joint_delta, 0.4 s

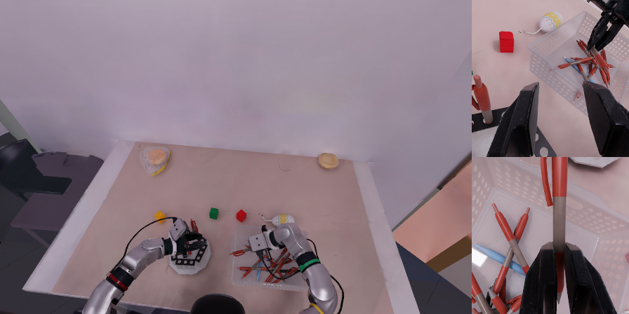R joints -86 -56 76 28 37 -10 73, 335 -78 110, -1 61 -79, 91 34 25, 8. L joints -54 83 -43 -6 -91 27 -33, 329 103 172, 44 -82 -37, -78 -55 29, 36. Camera -46 -31 991, 68 3 -73, 6 -100 1

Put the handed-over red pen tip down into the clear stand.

R518494464462605594442492 L636436564407483378590499
